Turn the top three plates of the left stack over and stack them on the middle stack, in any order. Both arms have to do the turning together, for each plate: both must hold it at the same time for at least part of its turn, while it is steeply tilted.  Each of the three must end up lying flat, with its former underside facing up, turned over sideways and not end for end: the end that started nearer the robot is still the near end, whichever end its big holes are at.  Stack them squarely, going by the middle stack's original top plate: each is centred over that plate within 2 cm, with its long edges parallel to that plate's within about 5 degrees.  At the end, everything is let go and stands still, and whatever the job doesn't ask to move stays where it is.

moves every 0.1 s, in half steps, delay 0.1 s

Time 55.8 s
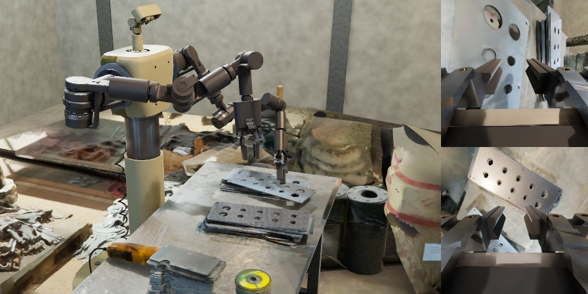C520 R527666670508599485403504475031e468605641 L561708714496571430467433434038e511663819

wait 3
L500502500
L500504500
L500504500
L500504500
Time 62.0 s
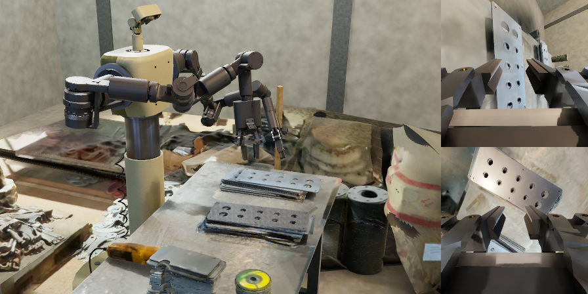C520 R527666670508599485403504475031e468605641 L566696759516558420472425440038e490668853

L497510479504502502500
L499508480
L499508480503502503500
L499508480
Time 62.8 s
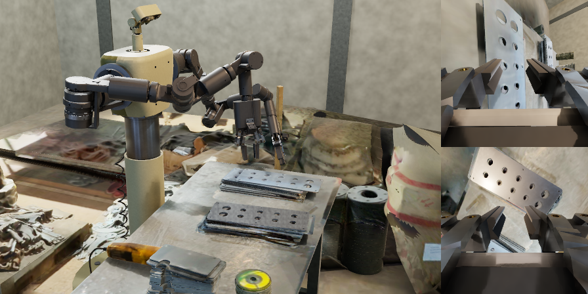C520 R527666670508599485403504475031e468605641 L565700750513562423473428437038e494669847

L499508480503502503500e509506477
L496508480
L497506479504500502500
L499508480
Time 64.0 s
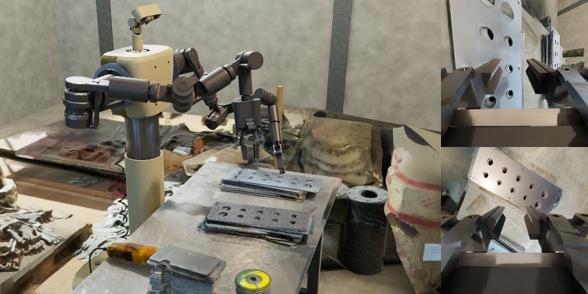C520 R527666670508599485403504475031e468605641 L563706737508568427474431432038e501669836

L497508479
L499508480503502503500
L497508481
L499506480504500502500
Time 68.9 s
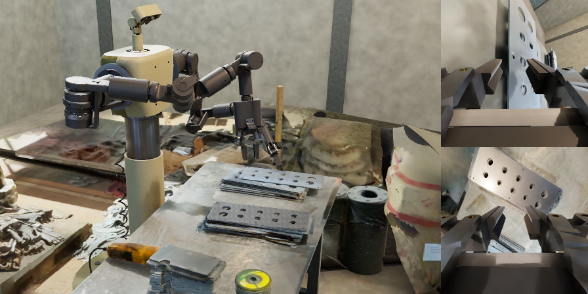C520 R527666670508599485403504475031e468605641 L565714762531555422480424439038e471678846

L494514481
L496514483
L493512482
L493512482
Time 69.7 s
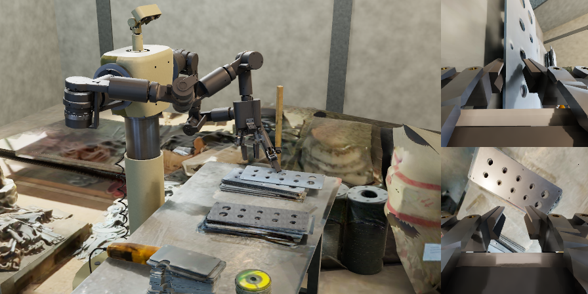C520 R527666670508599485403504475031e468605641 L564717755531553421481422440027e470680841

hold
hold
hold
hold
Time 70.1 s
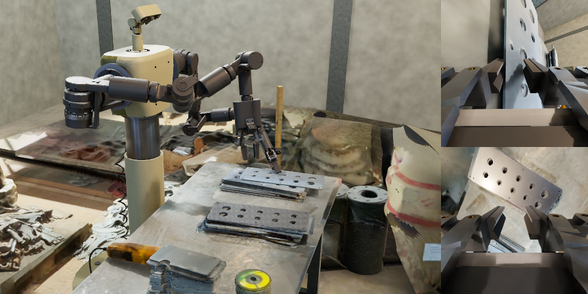C520 R527666670508599485403504475031e468605641 L564718755530554422481423439029e469680841

L501484502493500501478
L501468504486500502478
L500458500481500506476
L498456494480502507481
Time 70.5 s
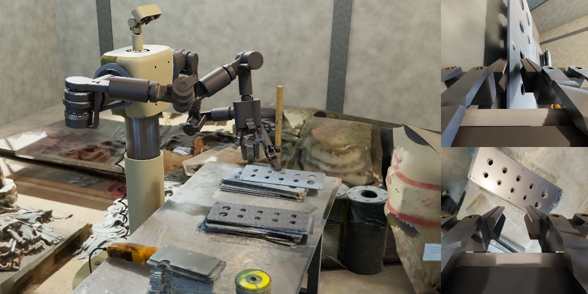C520 R527666670508599485403504475031e468605641 L563714756529549418484418446018e469680842

L498450489480502504485
L497444487480500504488
L498440467496508495491
L502436448512516484495
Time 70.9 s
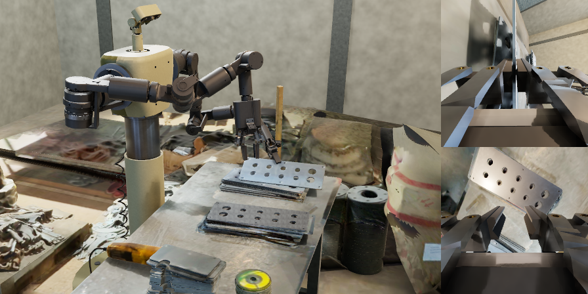C520 R527666670508599485403504475031e468605641 L562704753526540412486411456005e472679842

L504432441516520478500
L504430438516520481500
L508428442516518481500
L507428441514518480496e579474466
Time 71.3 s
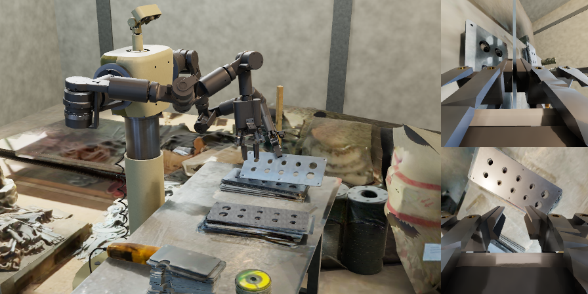C520 R527666670508599485403504475031e468605641 L562691741519548414467421448004e484676840

L507456465508510488496e544486475
L504482489
L502494499
L502494499
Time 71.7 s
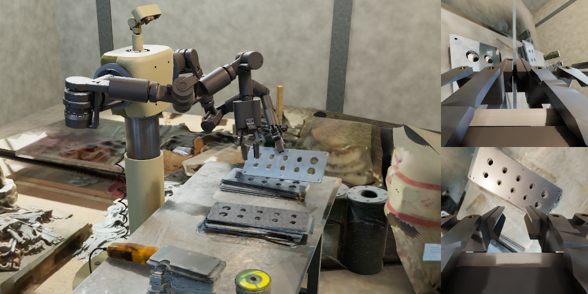C520 R527666670508599485403504475031e468605641 L563685736517552416458427446004e493673836

L502494496
L502494496
L502496499
hold
hold
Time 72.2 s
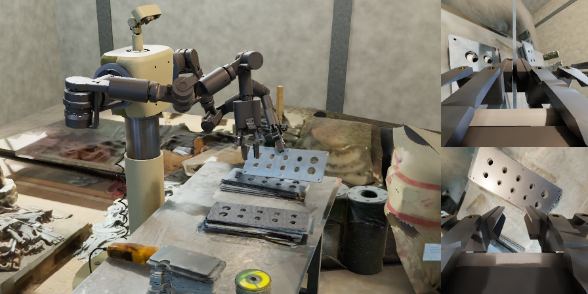C520 R527666670508599485403504475031e468605641 L563684736517551416458426447004e494673836

hold
L495500491e502500496
L482504468503508500496e513498481
L465508438507518499496e527494461
L448506413512526495496e539490445
L435504395516530491496e546484431
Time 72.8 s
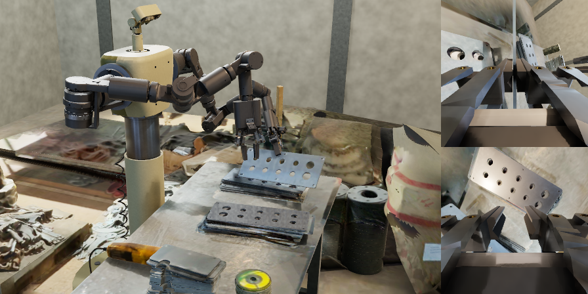C520 R527666670508599485403504475031e468605641 L557685726509555417453429448004e497672830

L424500388519534486496e551476419
L419496388523538480496e553466409
L418492393525540473496e552456402
L425486404527538466496e548446400
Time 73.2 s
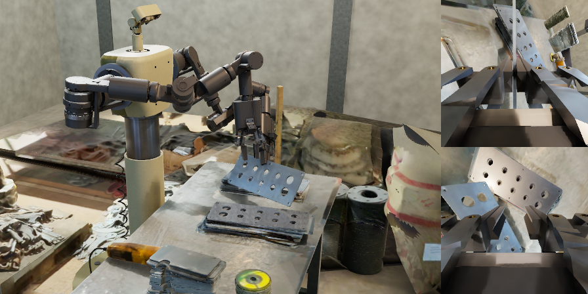C520 R527666670508599485403504475031e468605641 L540686702495567426432444453004e508666812

L435482419527536461496e542438402
L450478433526532456496e534434407
L463476445523526453496e524434415
L478472456519522457496e517440427
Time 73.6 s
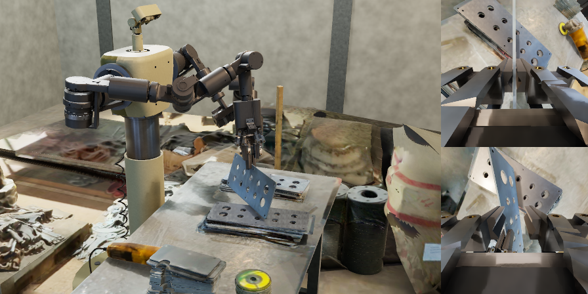C520 R527666670508599485403504475031e468605641 L526682686500582442409476466004e516653792

L488472468515516463496e510448441
L494478478511510470496e506460458
L499486487506506482496e503476476
L503494495502502493496e501492492
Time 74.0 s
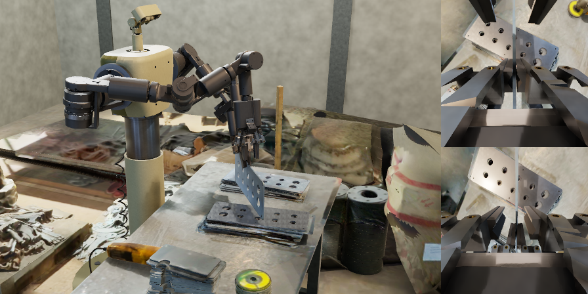C520 R527666670508599485403504475031e468605641 L523678680514585450403502476004e519643781

L506498500
L504500502
L504500502
L504500502
L504500502
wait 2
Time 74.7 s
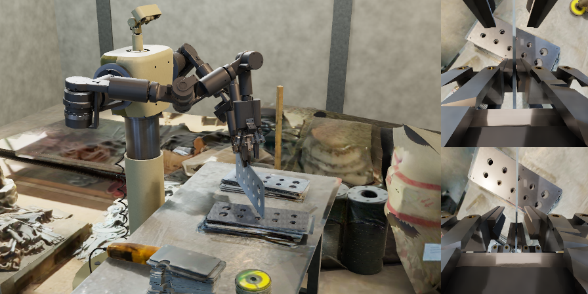C520 R527666670508599485403504475031e468605641 L523677679515585450403504476004e519642780

hold
R500508497
R500516494
R498518494
R498516494 Le485514489
R499518493 Le481518487
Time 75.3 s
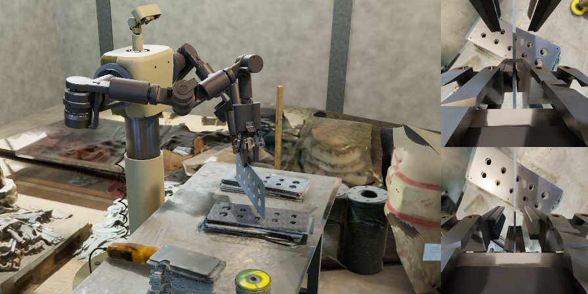C520 R526669668508598485403504475031e468607640 L524677680516585451403504476004e518642780

R500518494
R500522497500502500495
R500526500500502500495
R500516500
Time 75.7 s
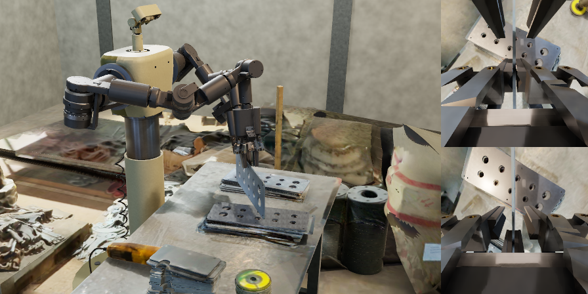C520 R526675668508599485403504475026e468611639 L524677680516585451403504476004e517644779

R502514499500500500494
R502520499500500500495e501502492 Le488510492
R500516500e501500492 Le488510492
R500516500500500500495
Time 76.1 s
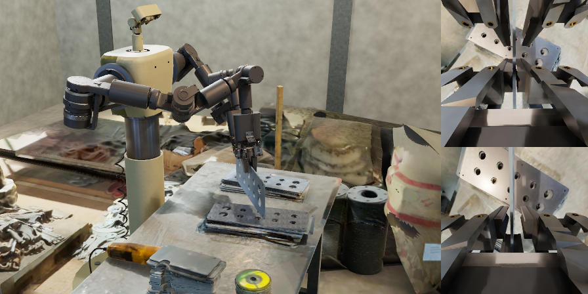C520 R526679668507599485403503475020e468612638 L524677679515585450403504476004e516645778

R500516500500500500495
R500516500
R500512500
R502504499500500500486
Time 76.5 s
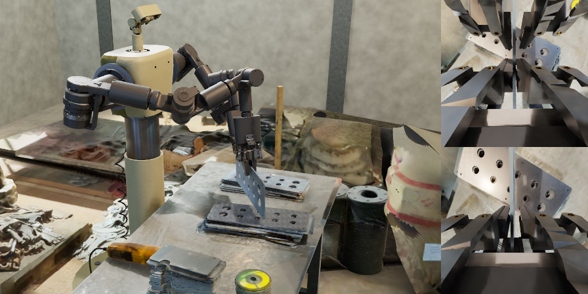C520 R526681668508599485403504475014e468613638 L524677680516585451403504476004e515646778

R500500500500500500486
R501500502499500498495
hold
hold
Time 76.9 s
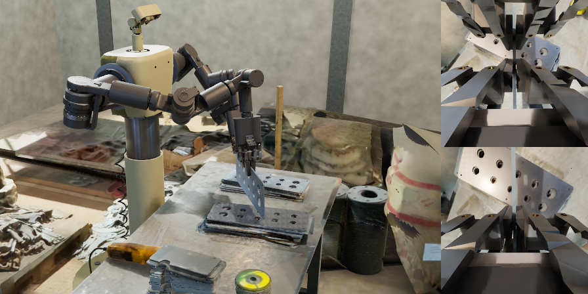C520 R527681668508599485403504477004e468614637 L523677679515585450403504476004e515645778

hold
R506496500502498496497 L506496500502500493496
R510494502502498490497 L510494502504500489496
R510494502504500489497 L510494502502500490496
R508496501502500490497 L510496502502500490496
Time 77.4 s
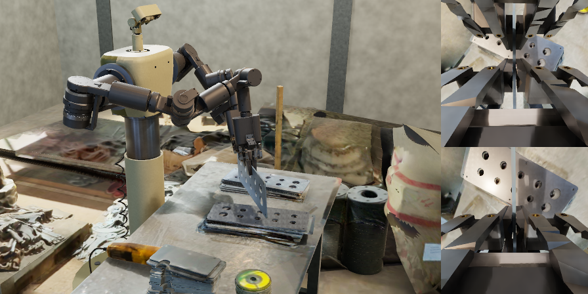C520 R528680668513598486403509477004e467615635 L525676679520585451403509476004e515645777

R513494502502498487497 L514492504504500486496
R518490506504498480497 L518490506506500482496e490502485
R520490504504498480497e496512461 L520488504506500479496e486504483
R520490504504498480497e495508464 L518490506504500480496
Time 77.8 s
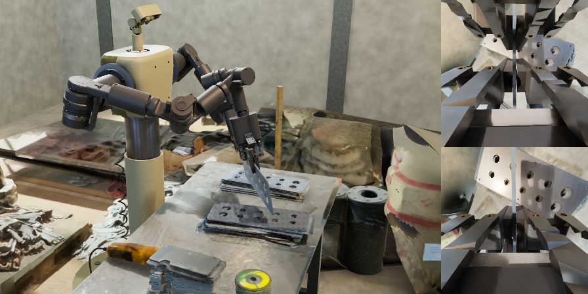C520 R532678669525596489405522478004e467619630 L528674680529584454405521478004e515644775

R510494502501498489497 L511494504504500489496
L504498502
hold
hold
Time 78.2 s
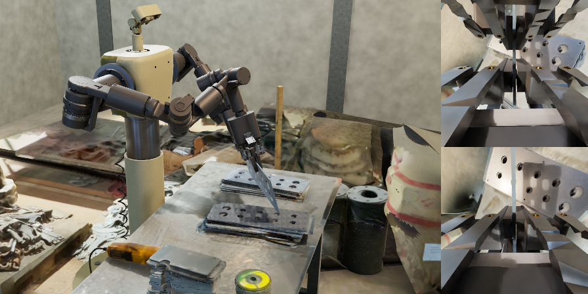C520 R534677669531594490407529478004e466620626 L529673680535582455406528478004e514643774

L501500502500500500514
L501500502500500500513
L503500500499500498511
hold
hold
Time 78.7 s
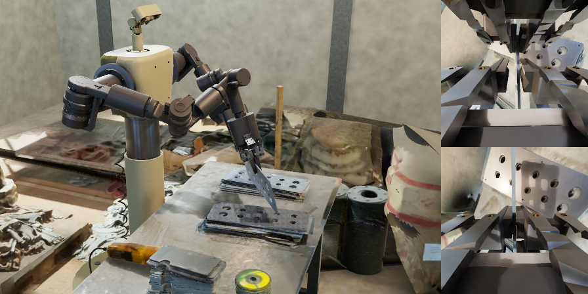C520 R533678669530595490407527477004e466621626 L529672680535581454407528478017e514643774

hold
hold
L489480512500500500517
L481460524500500500517
L480456525500500500517
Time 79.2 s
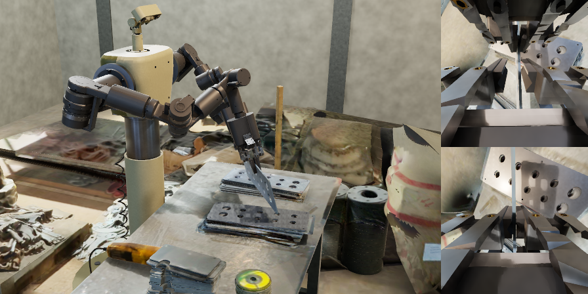C520 R532678669530595490407527476004e466621626 L529669682536581454407528478026e515642774

L480454525500500500509
L521452521500500500505
L564450519e525468510
L542472511
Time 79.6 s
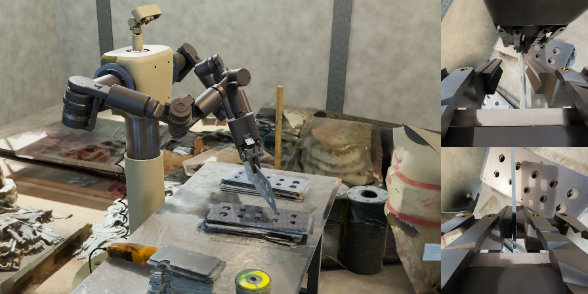C520 R532679669530595490407527476004e466621626 L533657687536581454407528478038e517638773

L507494502
hold
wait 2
L501510504500498506500e501504504
L507532518500494516500e501518520
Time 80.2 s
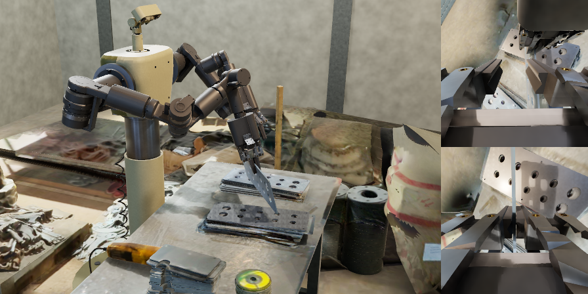C520 R532679669530595490407527476004e466621626 L534657688535581454407527477038e518638776

L515562535499488530500e503536540
L520584551497480542500e501552560
L524598567494474551500e497564576
L524604580490470556500e489570591
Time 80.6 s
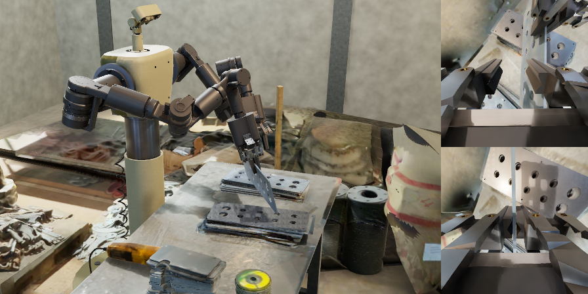C520 R532679669530595490407527476004e466621626 L538670696519587455406503466038e518645784

L522604589487464559500e481570601
L523594597486460557500e474566607
L525582602485458553500e467558608
L529566604482456547500e460550606
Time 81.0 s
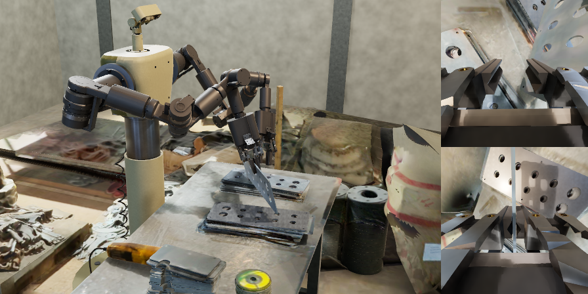C520 R532679669530595490407527476004e466621626 L543691716495585448426461444038e514659805

L534552603483458538500e456540599
L536538596484462530500e460528588
L531524582487466522500e465518573
L524516564492474515500e474510552
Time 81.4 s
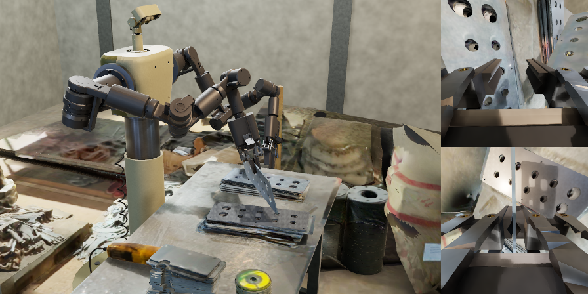C520 R532679669530595490407527476004e466621626 L551701737491576435459438433038e506667825

L514508538495486510500e485504529
L505502515498496504500e495500510
hold
hold
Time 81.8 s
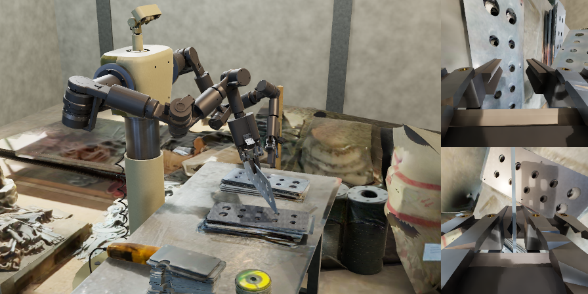C520 R532679669530595490407527476004e466621625 L553702744493573432469434432038e503668831

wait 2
R496502490503488492497
R493504477505476485497
R493506480503482492497
R494506481503484492497
